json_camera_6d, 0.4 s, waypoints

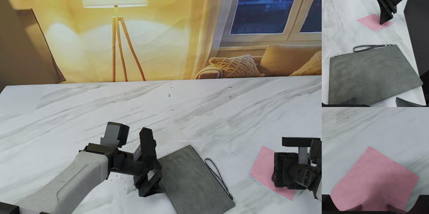R 385 232 724, 2 6 100, 100 1 -2, 48. L -3 216 678, 86 28 42, 16 64 -75, 74. Camera 696, -2 -71 -70
{"right": {"position": [0.385, 0.232, 0.724], "rotation": [0.013, -0.998, 0.061, 1.000, 0.012, -0.024], "gripper": 0.048}, "left": {"position": [-0.003, 0.216, 0.678], "rotation": [0.485, -0.712, -0.508, 0.159, 0.643, -0.749], "gripper": 0.074}}

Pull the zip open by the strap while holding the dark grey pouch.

{"right": {"position": [0.350, 0.201, 0.694], "rotation": [-0.034, -0.996, 0.083, 0.999, -0.032, 0.022], "gripper": 0.019}, "left": {"position": [0.035, 0.199, 0.697], "rotation": [0.488, -0.697, -0.525, 0.186, 0.671, -0.717], "gripper": 0.074}}
